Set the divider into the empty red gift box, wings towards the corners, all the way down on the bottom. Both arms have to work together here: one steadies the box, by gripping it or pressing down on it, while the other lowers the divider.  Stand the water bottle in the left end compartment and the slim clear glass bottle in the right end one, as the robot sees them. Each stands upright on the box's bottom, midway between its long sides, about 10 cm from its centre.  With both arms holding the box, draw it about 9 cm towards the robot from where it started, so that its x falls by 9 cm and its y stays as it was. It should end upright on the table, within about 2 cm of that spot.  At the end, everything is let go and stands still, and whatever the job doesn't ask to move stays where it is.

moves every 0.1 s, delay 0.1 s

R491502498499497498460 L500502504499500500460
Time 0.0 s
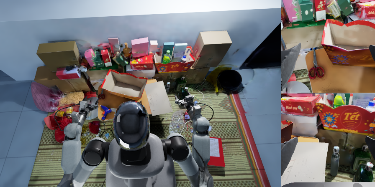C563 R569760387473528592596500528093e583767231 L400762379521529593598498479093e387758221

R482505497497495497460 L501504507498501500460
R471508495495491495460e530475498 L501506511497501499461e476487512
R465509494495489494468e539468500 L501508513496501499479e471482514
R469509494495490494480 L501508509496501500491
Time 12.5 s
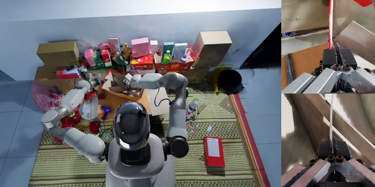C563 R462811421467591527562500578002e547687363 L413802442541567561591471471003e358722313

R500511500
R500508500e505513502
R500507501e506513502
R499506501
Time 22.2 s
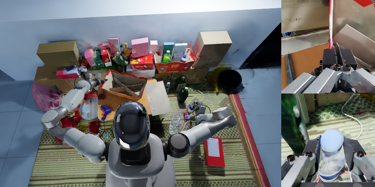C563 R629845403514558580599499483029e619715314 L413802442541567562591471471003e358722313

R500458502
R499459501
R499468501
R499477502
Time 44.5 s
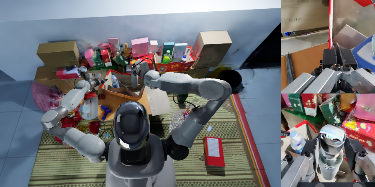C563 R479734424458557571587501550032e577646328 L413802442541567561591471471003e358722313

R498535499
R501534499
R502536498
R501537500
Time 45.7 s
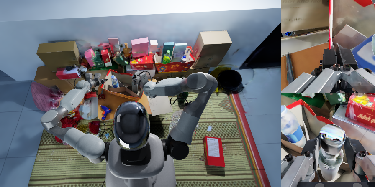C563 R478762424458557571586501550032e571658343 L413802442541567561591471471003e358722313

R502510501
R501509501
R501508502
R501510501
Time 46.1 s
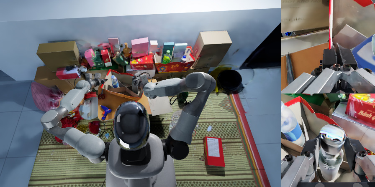C563 R478765424458557571586501550032e570659344 L413802442541567561591471471003e358722313

R502510501
R501507500
R501504501
R501504500
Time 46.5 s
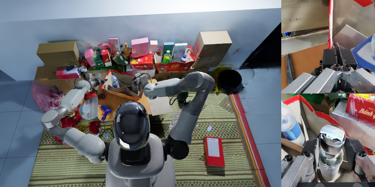C563 R478767424458557571586501550032e570660345 L413802442541567561591471471003e358722313

R501504500
R501504500
R501504500
R502504499
R502503499
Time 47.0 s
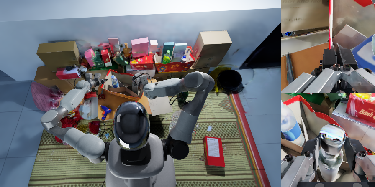C563 R478767424458556571586501551032e569660346 L413802442541567561591471471003e358722313

R502503499
R502503499
R502503499
R502503499
R501503499
R501503499
R501503499499501499529
R501502499499501499529
R500502498500500500526
R497496500501500501511
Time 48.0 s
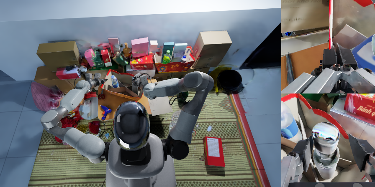C563 R479768424459557571587500550059e569660346 L413802442541567561591471471003e358722313

R498498499
R498498500
R498497500
R499498500
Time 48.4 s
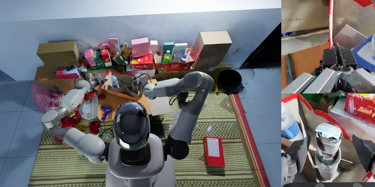C563 R479768424459557571587500550060e569660345 L413802442541567561591471471003e358722313

R503492492
R508487484
R515484477498502501500
R519486473496504501500
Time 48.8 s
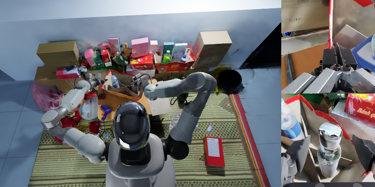C563 R482764419460558571587501549060e573657342 L413802442541567561591471471003e358722313

R516488477497504501500
R514499484495507503500
R515509490491511504500
R512514495490512505480
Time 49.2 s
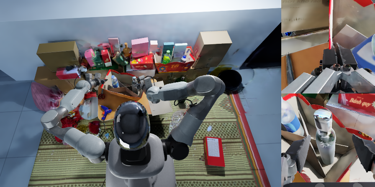C563 R489763412466563570592507538060e578656337 L413802442541567561591471471003e358722313

R510515499491511505480
R511517502491512505485
R511516503491512504495e512522509
R510516503491512504500e515527510
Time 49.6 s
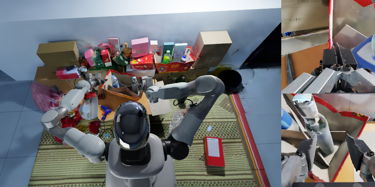C563 R493770411473570566596516521042e580660339 L413802442541567561591471471003e358722313

R509516503491513505500
R509517502491512505500
R510516503491512505500e514529507
R511517503491512505500e517535507
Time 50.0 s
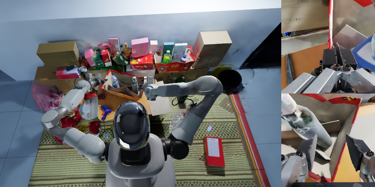C563 R497777411480578560597523502042e584669343 L413802442541567561591471471003e358722313

R510518503491512505500
R509519504491512504500
R510520506492512504500e508531507
R507526510493510504500e508539510
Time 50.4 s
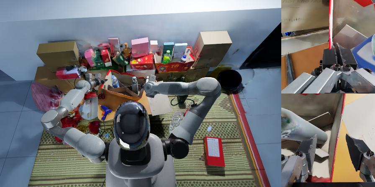C563 R500784412485584553595528483042e587679346 L413802442541567561591471471003e358722313

R506531512493509504500
R504521510496506502500
R500516510e502527505
R498516510e503532505
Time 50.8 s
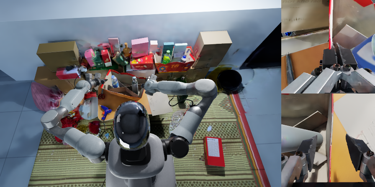C563 R501793416486586549592529475042e588690349 L413802442541567561591471471003e358722313

R500519508
R501514508
R499508506e503521501
R500508505e505526500
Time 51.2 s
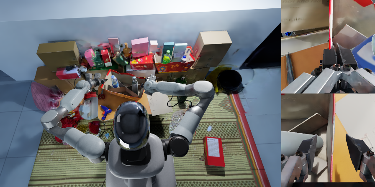C563 R501798419486586549592529474042e588698350 L413802442541567561591471471003e358722313

R500508504
R501507505
R501507505e502518499
R500507505e502522499
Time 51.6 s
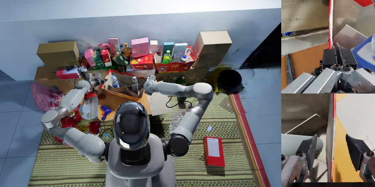C563 R500801420486586549592529474042e589705351 L413802442541567561591471471003e358722313

R501509503
R502505503500501500460
R501502502500501500460
R500500501500500500469
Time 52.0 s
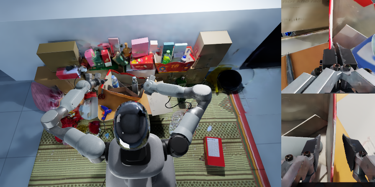C563 R500803421486586549592529474012e589709350 L413802442541567561591471471003e358722313

R501501501500500500488
hold
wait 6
R500499497 L500499496
R499497493 L499497493
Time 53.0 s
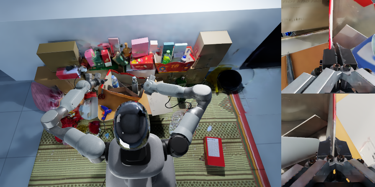C563 R500803421486586548592529474003e589709350 L413802442541567562591471471003e358721312

R497497486 L498497486
R496498481e506509495 L497497482
R495498477e506511495 L496498478
R495498475 L496498476
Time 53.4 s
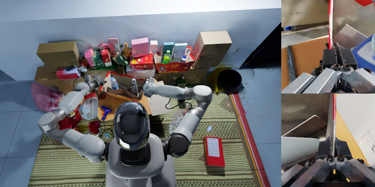C563 R499803414486586548592529474003e590711350 L411802435541568561591471471003e355720307

R495498475 L496497476
R496498478 L497497479
R497498483 L498498485
R498498487 L499498489
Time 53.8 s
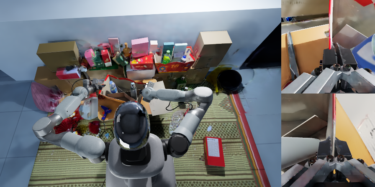C563 R497803405486587548592529473003e591712349 L410802426541568561591471471003e352718300

R498498489 L499498490
R498498490 L499498491
R499498492 L499498493
R499498494 L500498495
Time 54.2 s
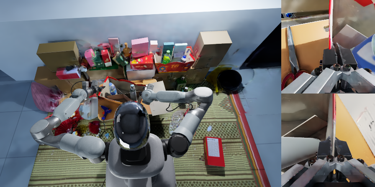C563 R496803401486587548592529473003e592712349 L409802422541568561591471471003e351717296

R499499494 L499499495
R499500494 L499500494
R499501493 L499501494
R500501495 L500501496
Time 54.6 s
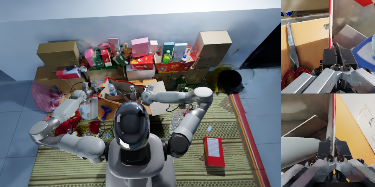C563 R496803400486586549592530474003e592712348 L408802420541567562591471471003e351717294

R500501497 L501501498
R501501497
R501501497
R500501497
R500501497
R501501498
R500501498
R500501498
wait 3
R500501499499500500534 L500500499500500500534
R500500499499500500534 L500500499500500500534
R500499502501501500528 L499500501500500500529
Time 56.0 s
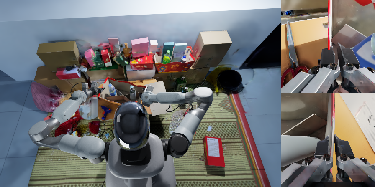C563 R496803398487587548592529473025e592712348 L409802419541567561591471471024e350717294

R500498503501501501511 L497498502500500500512
R499499502 L497499502
L499498502
R501499502 L499499502
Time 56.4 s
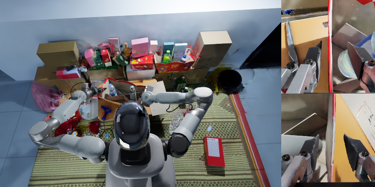C563 R496803398486587548592530473036e592712348 L409802419541568561591471471035e350717294

R501499502 L500499502
R503492499 L497491500
R504484497 L495483499
R508469493 L489469500
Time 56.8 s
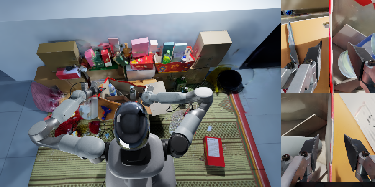C563 R498799397487587548591529472036e594710346 L407798419541568561591471471035e350715292

R511460490 L486462499
R515458491 L481458503
R518461492 L480462505
R516470495 L483472506
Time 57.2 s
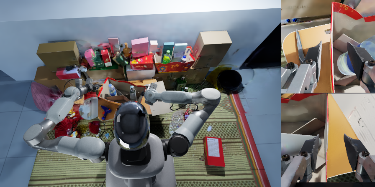C563 R504786394486587548591529472036e599706342 L401784420542568561591471470035e349713288

R511478497e512499487 L485481506
R505490497e506504494 L493492502
R501497498 L496497501
hold
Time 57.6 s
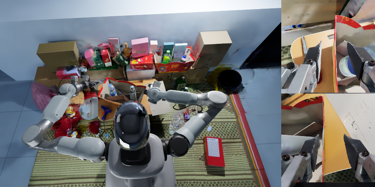C563 R506780394486586548591530472036e604704338 L398779421541567561591471471035e349712288

hold
hold
hold
hold
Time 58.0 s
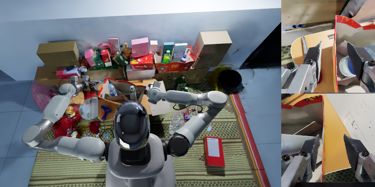C563 R506780394486586548591530473036e604704338 L397779421541567561591471471035e349712288

hold
hold
hold
hold
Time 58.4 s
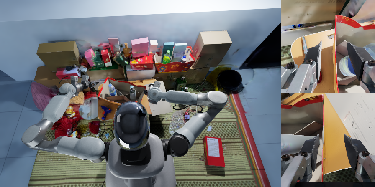C563 R506780394486586548591530473036e604704338 L397779421541567561591471471035e349712287

hold
hold
hold
hold
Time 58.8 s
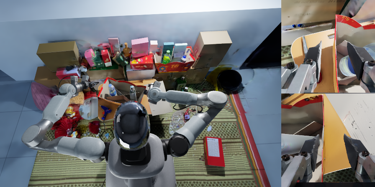C563 R506780394486586548591530473036e604704338 L397779421541567561591471471035e349712287

done
